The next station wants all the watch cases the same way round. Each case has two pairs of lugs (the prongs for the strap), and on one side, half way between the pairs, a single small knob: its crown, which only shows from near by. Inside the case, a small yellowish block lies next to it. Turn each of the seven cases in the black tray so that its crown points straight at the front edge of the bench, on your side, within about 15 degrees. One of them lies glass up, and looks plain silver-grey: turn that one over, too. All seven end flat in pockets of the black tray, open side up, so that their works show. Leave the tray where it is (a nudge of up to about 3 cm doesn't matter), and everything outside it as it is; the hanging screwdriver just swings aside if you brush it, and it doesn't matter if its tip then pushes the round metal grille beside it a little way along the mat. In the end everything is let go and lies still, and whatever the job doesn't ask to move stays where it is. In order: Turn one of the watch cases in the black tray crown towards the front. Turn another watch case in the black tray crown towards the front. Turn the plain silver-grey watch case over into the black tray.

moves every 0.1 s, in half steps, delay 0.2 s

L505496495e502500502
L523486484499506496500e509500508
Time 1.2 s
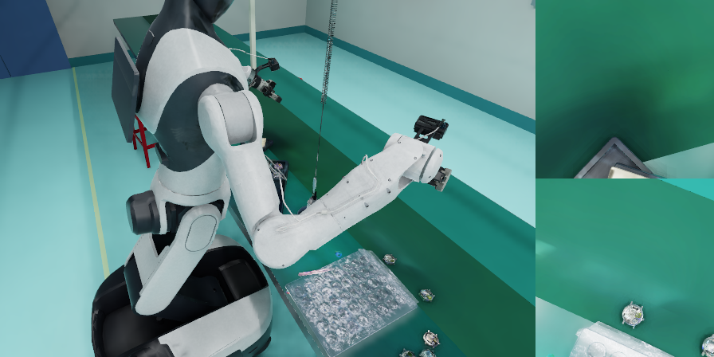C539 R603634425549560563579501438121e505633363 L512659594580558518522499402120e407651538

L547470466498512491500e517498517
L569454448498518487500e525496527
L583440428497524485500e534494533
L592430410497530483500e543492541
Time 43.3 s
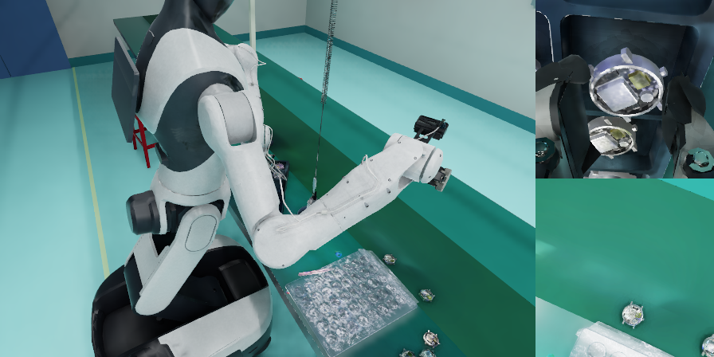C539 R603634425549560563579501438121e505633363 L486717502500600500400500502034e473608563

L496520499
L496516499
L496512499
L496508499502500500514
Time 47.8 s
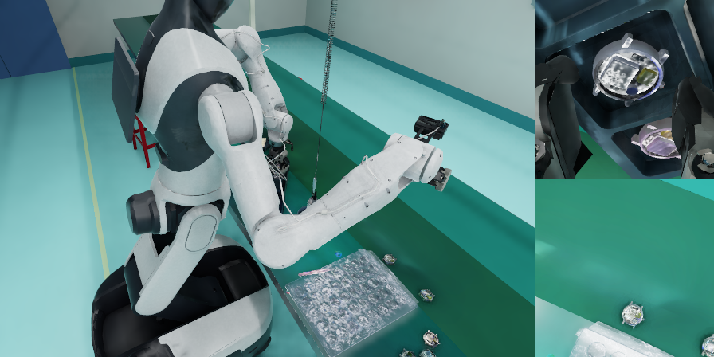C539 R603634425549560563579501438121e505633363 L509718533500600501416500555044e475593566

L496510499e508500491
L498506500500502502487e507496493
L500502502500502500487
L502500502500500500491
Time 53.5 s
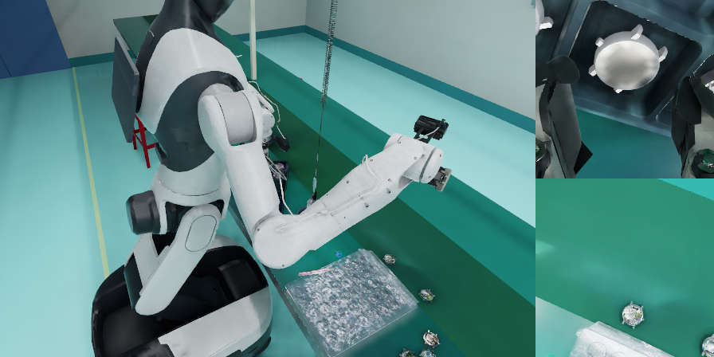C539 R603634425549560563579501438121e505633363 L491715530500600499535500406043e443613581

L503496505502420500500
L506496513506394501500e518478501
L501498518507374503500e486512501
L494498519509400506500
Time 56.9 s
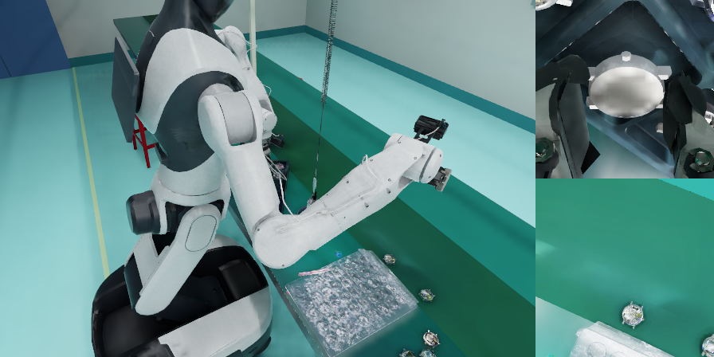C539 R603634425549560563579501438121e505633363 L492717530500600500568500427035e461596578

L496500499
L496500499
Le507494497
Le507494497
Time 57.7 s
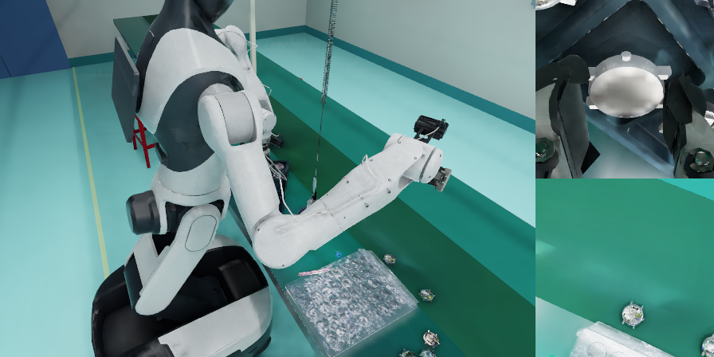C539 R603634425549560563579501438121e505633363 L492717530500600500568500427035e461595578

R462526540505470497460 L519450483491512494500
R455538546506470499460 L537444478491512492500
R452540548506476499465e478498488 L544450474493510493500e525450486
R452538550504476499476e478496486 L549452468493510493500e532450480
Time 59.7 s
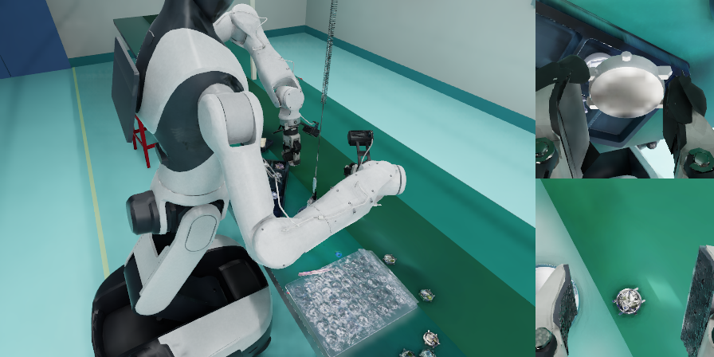C539 R569658462500549587600497501055e502637365 L524688506512597479545476414035e476576566

R478524532500486498500 L539480477495504495500
R488520522500484498500 L539478475495504495500
R491516527502478498500e565440490 L547474466493508495500
R489522524500476498500 L559468458493510493500
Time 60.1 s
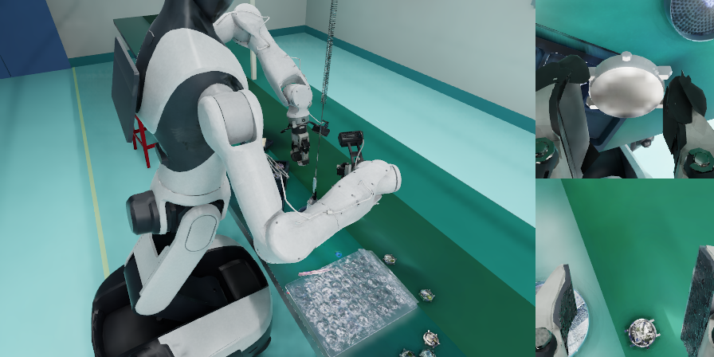C539 R563662471490546588599496514055e508633366 L532683500513596474540471413035e479575562

R498514512498488498500 L560470460493508493500
R502506502 L561470459493508493500
Re516470491 L559470458493510495500
Re518464489 L556472460493510495500
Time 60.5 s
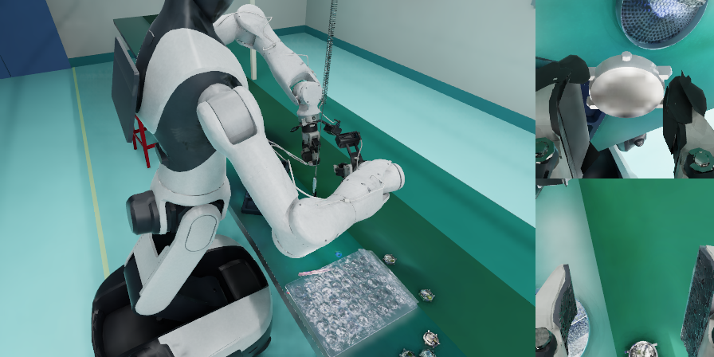C539 R561665475480545587597494525055e517625365 L543677491516594468532465412035e483575555

R501502494 L551476467493506495500
L540482471495504495500
L531486475497504495500
Re513474494 L524488480496504497500
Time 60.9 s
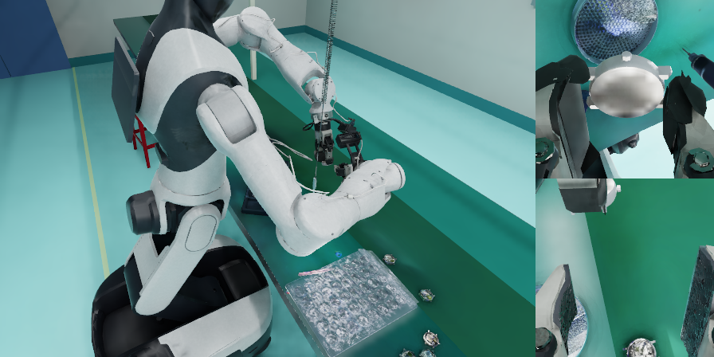C539 R561665475480546586597494525055e519621364 L552672485516592464527461412035e486575549

Re515470495 L521490484494506497500
L519492487494506497500
L514494488
L512496490496502497500
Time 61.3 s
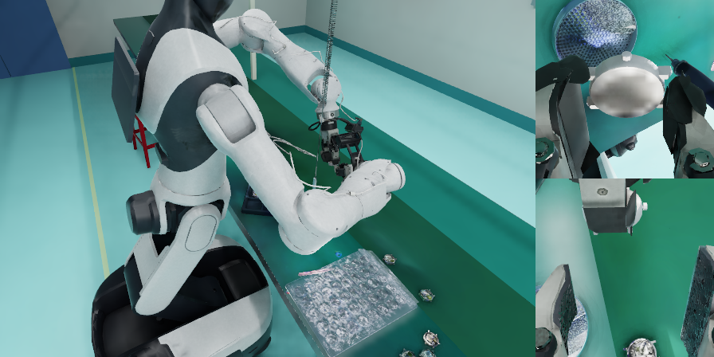C539 R561665475480546587597495525055e520619363 L556670482517590461522458412035e488576546

Re513478498 L512494488496504497500
Re513476498 L512494490496504499500
L512494490496504497500
L507498493
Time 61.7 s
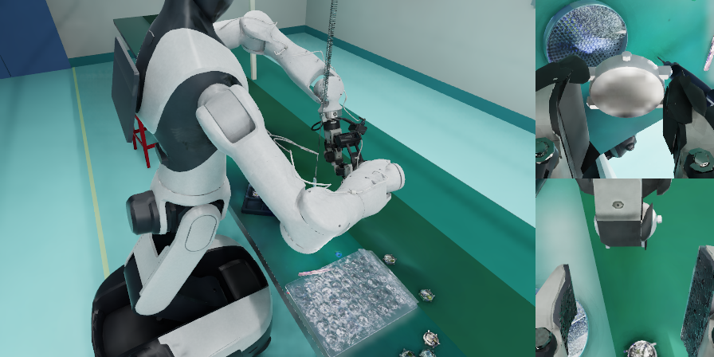C539 R561665475480546587597495525055e521617363 L558669480517589459519456412035e488577544

L501500496
hold
hold
hold
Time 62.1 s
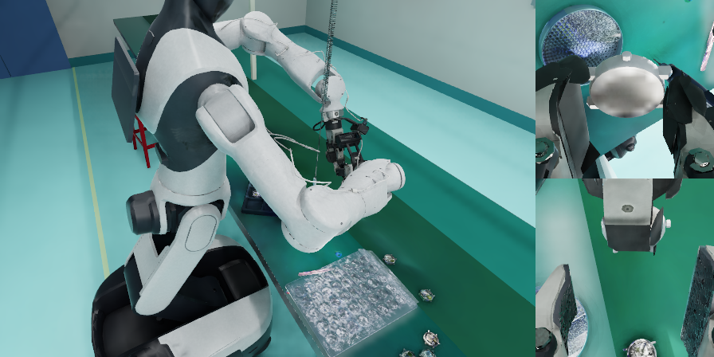C539 R561665475480546587597494525055e522616363 L560669479518589458518455413035e489577543

hold
hold
hold
R498508522
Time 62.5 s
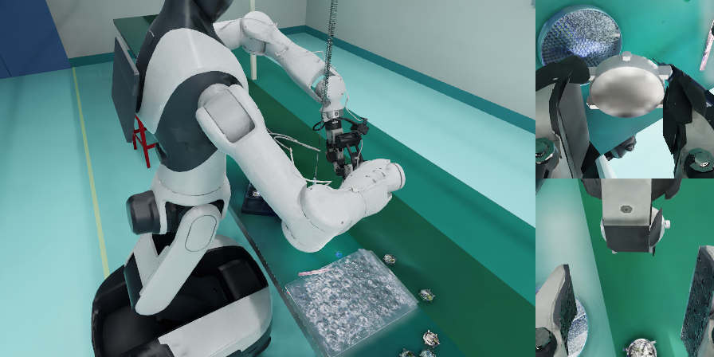C539 R561665475480546587597494525055e522616363 L559669479518589457518455413035e489577543

R496516544
R491518547
R493518537
R498514524
R497510516e512496510
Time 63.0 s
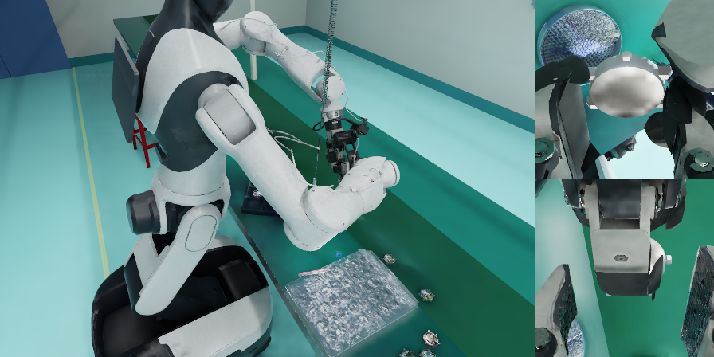C539 R560668482480546587597494525055e523620367 L560669479518589457518455413035e489577543

R501506506500500500476e511490504
R500504500498498500476
R504502499500500498485
R502502498500500500495
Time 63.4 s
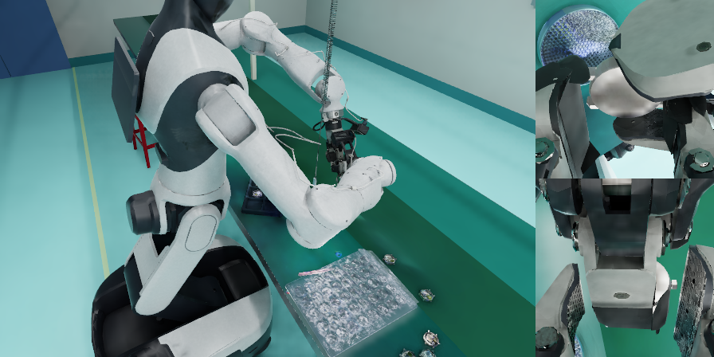C539 R559669485480545587596494526042e525620369 L560669479518589457518454413035e489577543

R502502498500500500495
R502502498500500500495
R502502498498500500505 L500500500500500500514
L500500500500500500513
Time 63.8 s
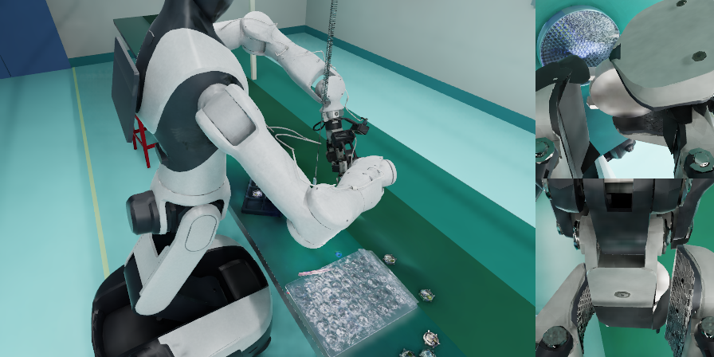C539 R559669485479545587596494526037e525620369 L560669479518589457518454413035e489577543

L500500500500500500509
hold
hold
hold
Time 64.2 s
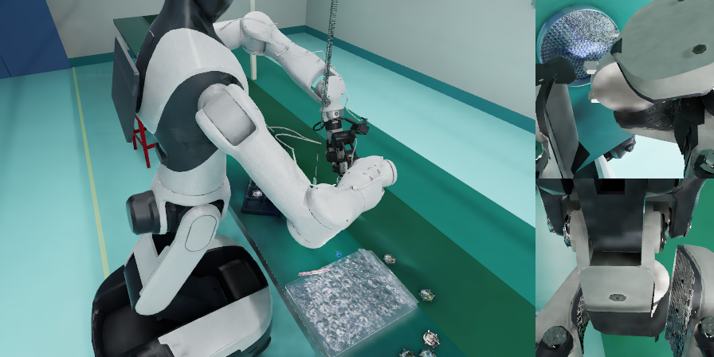C539 R560669484480546586596494526037e525620369 L560669479518589457518454413046e489577544

hold
L497486506
L495472513
L500474512
L504478511
L504478509
Re509484498 L508476512
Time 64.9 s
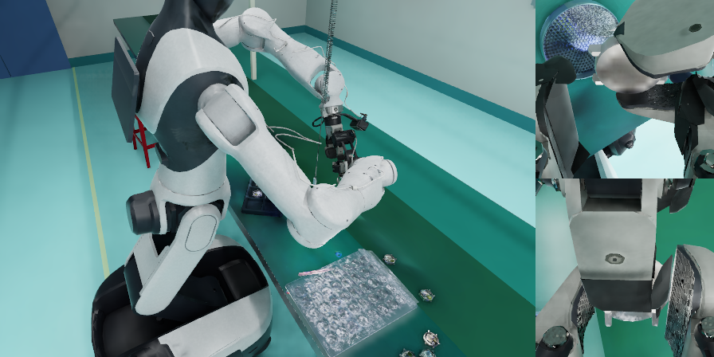C539 R560669484480546586596494526037e525620369 L559665481518589457518454413046e488575545

Re509482498 L506480511
R503502496 L506482509
L505484507
L505484507
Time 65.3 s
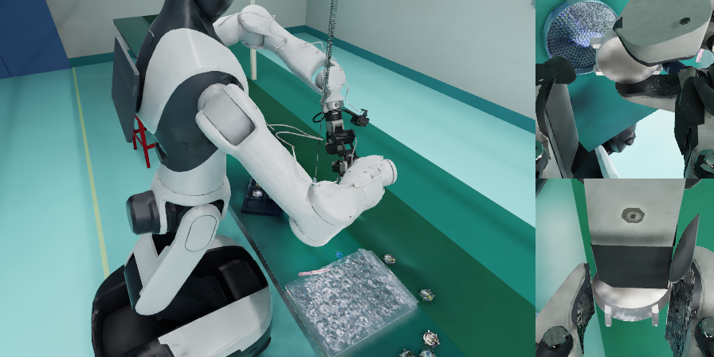C539 R560669484479546586596494526037e526618369 L559662483517589457518454413046e487573546

L506484509
L505486507
R502500500493522539500 L504492503
R500500500483542578500e510482500 L504494503
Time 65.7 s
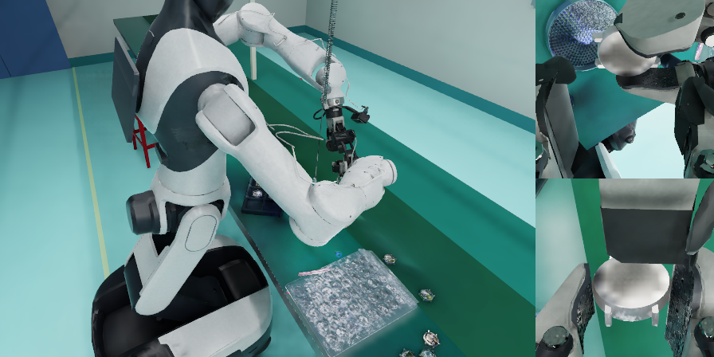C539 R560669484479546586596494526037e526618369 L560660484517589457518454413046e487571547

R498502498478548596500e510482500 L502496500
R499502496477550601500 L502496500
R499502496476552605500 L502496500
R497502495476552605500
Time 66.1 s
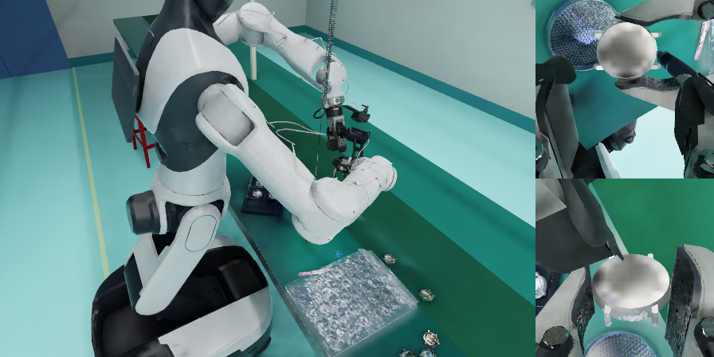C539 R561669485480544588587550494037e527616369 L560659484518589457518454413046e487571547

R496502497478548598500
R498502498479546592500
R500500500481548590500
R498500502481548590500e488520500
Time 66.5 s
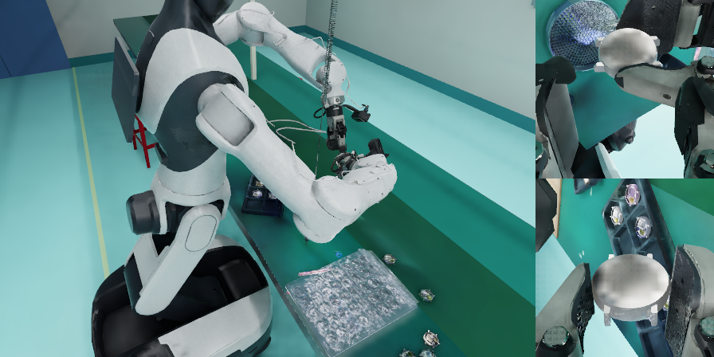C539 R561669485480545587532587463037e528616369 L560659484518589457518454413046e487571547

R496502501481546590500e487526502
R495498505483546592500
R497500504481548592500
R500502502481548590500
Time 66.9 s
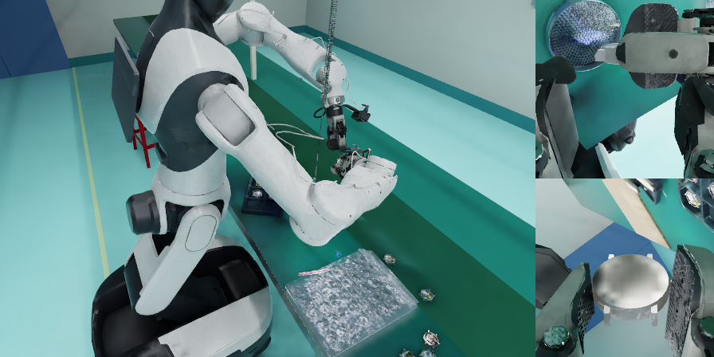C539 R562670484481545587457576452037e526619369 L560659484518589457518454413046e487571547

R496502501481546590500
R493500503481546590500
R494500501489528557500
R492500500495510526500
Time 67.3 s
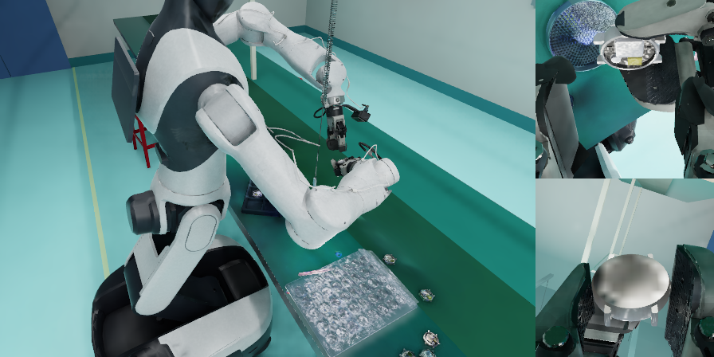C539 R563671484483545588408525469037e524621369 L560659484518589457518454413046e487571547

R494502499
R496502499
hold
hold
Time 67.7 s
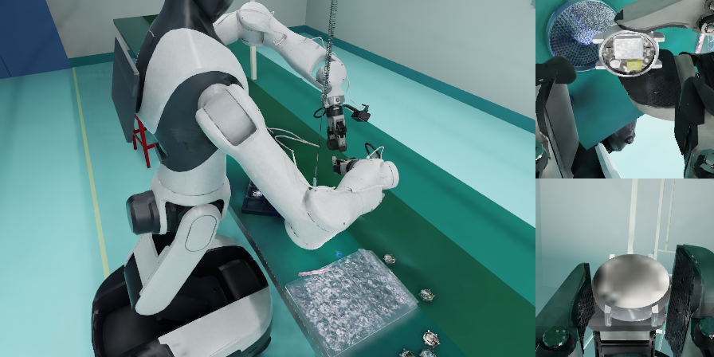C539 R562671484483545588403507477037e524622369 L560659484518589457518454413046e487571547

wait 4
L498514489
L495528481
L497542475
L502546478
Re508486500 L505538485
Re511482498 L502530490
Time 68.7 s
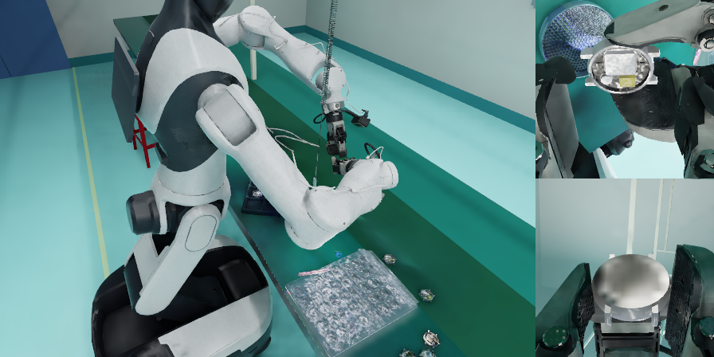C539 R562671484482545587403507477037e524621369 L560663481518588457518454413046e488574545

L501518496
R502496502 L498514498
R502498502 L500508500502500502483
L500506500502500502483
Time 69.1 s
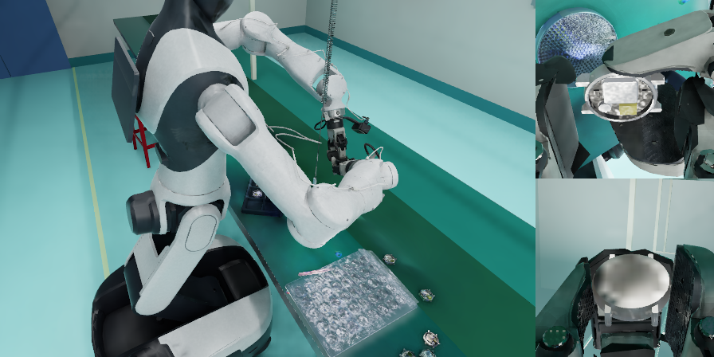C539 R562671484482546587403507477037e525620369 L561668479518588457518454413046e489577543

L500504498500500500489
L499504496500500500491
L498502498500502500491
L498502498500502500491
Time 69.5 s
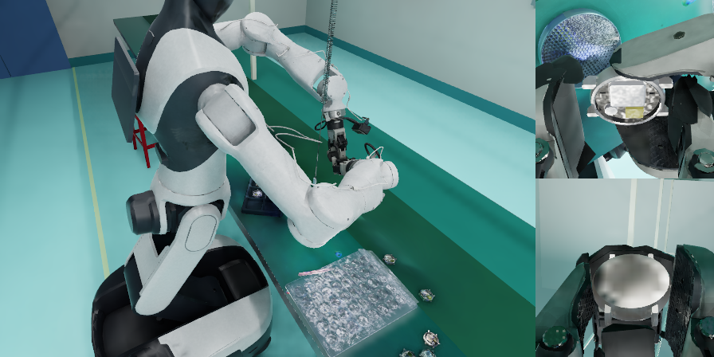C539 R562671484483546587403507477037e525619369 L561668479518589458519455413040e489578542

R500498500500500500520
R500498500500500500520
R500500500500500500514
hold
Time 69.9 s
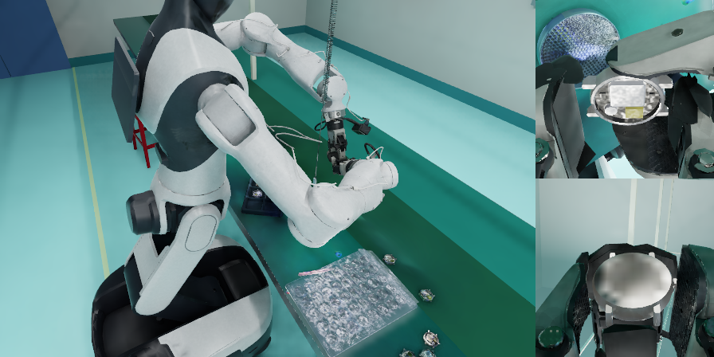C539 R562671484482545587403507477047e525619369 L561669479517589457518455413040e489578542

hold
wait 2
R503494484
R506488471
R511476451
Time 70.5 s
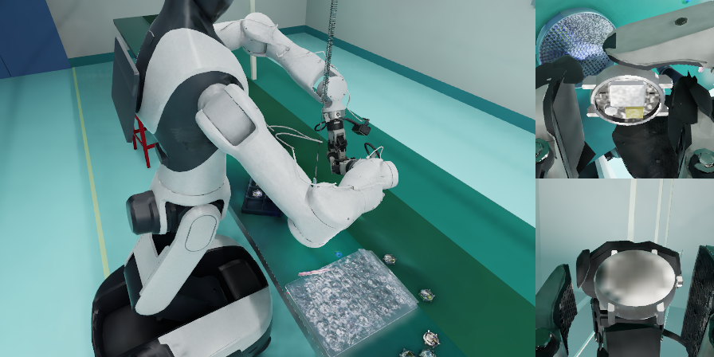C539 R562671484482545587403507477055e525619368 L561669479517589457518455413040e489578542

R515468442
R527468444e497456473 L482510521504496503490
R531472453e503464484 L466520540509494506490
R530482471 L450526548511494506490
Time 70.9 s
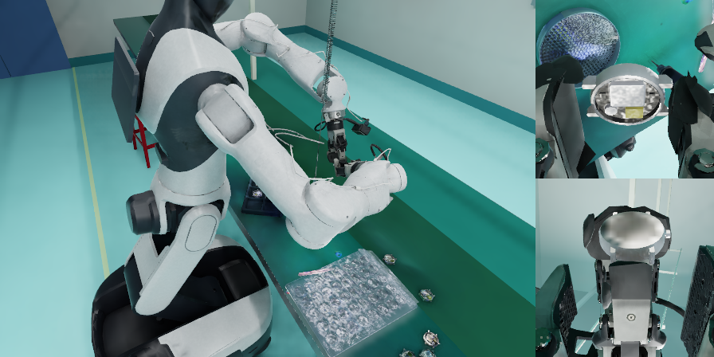C539 R564666474482545587403507476055e524614364 L560669479517589458518455413040e489578543

R523490486 L447524545509496506490e479494547
R515494495 L443524542507496505490e477498549
R509494498 L444522536506496503490
R504496501 L438524535505498505490
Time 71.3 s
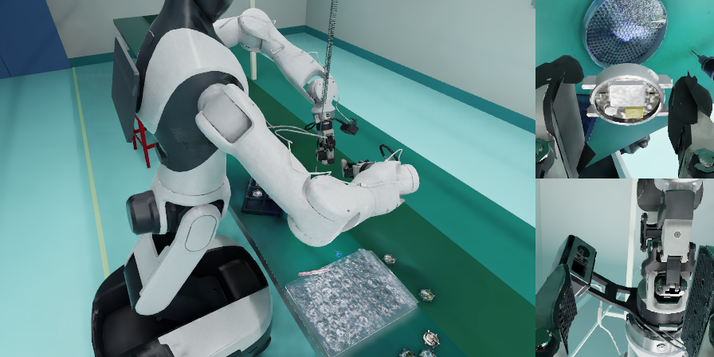C539 R568663469482545587403507477055e524610362 L551674489516592465524462410040e486576550

L442524540507496505490
Re508486501 L444524540509496506490
Re508484501 L440526538507496505490
R504498499 L442526540507496503490
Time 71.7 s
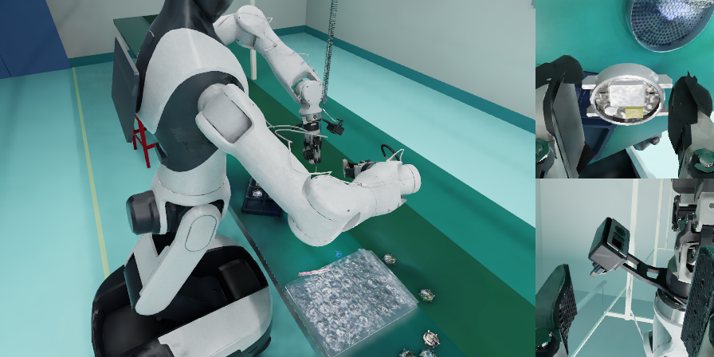C539 R569663469482545587403507477055e524609362 L540679497514594470528467410040e481575558

L442526540507496505490
L442526538507496505490
L444528538509496504490
L440528538509496506490
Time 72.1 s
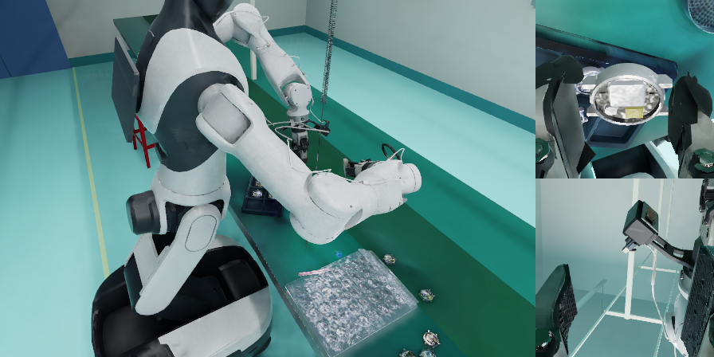C539 R569662469482545587403507477055e525608362 L529685505512596475532473409040e477575564

L438530537507496505490e474512530
L442530538507496505490e474516530
Re506486501 L441534534507496505490
Re506486499 L441536534507496505490
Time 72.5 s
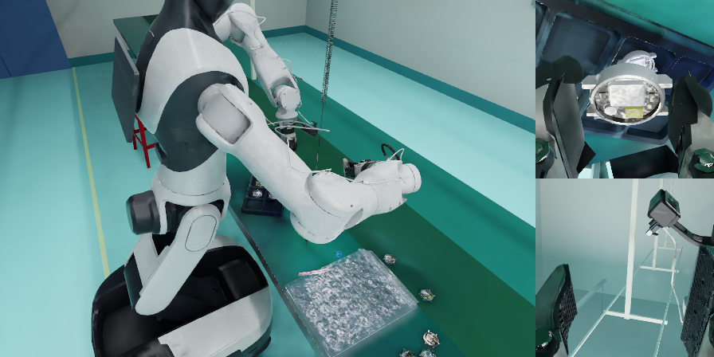C539 R569662469482545587403507477055e526607362 L517691514509598483536480409040e472576570

L439536533507496507490
L441538534507496505490
L443540534507496505490
L441542534507496507490
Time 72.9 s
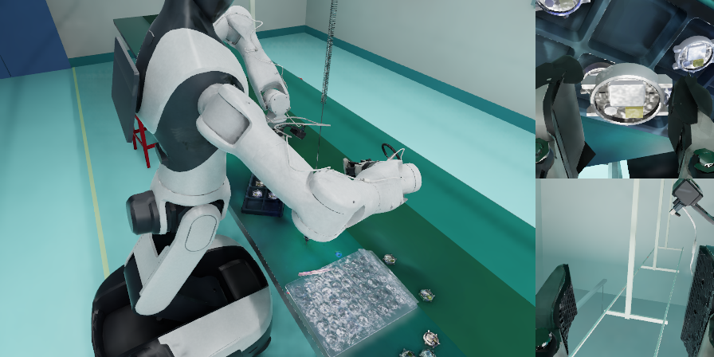C539 R569662469482545587403507477055e526606362 L508697520507599487539486409040e469579574

L448544529507496505490
L457542522505496505490
L462536517505498505490
L473530515
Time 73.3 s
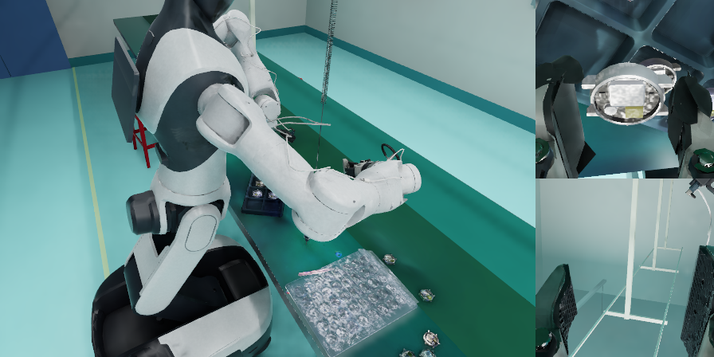C539 R569662469482545587403507477055e526606362 L498705526504600493542492410040e466582576

Re506488501 L479524512504498503490
Re506486501 L486522510504496503490e510508492
L491520506504498503490e514506488
L493518503504500501490
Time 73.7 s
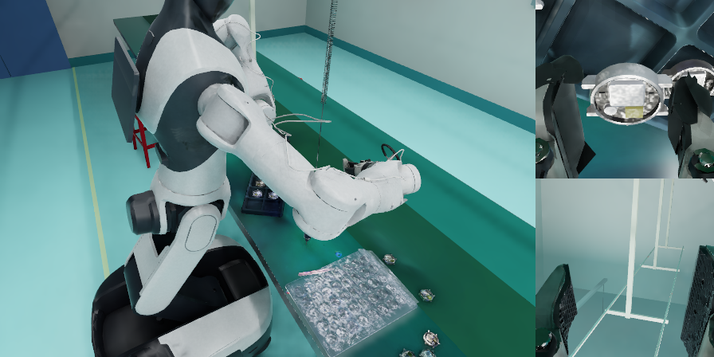C539 R569662469482545587403507477055e527605362 L493711529502600495544495410040e466586576

L496516501504498501490
L494516501
L496514501504498503490
L496512501
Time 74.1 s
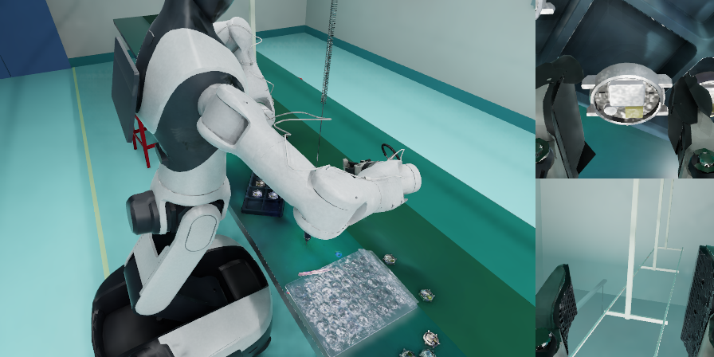C539 R569662469482545587403507477055e527605362 L492714530501600498545498411040e467587575

L498508498e512500490
L502504498e510496492
L502500500
hold
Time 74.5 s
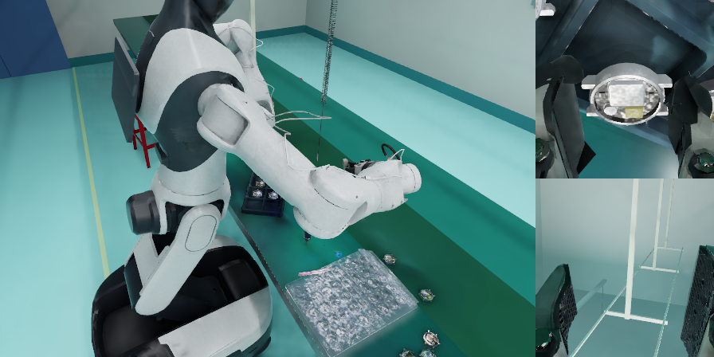C539 R569662469482545587403507477055e527604362 L491716530500600499546499411040e468589574

hold
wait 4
L500508500
L502516502
L500522502
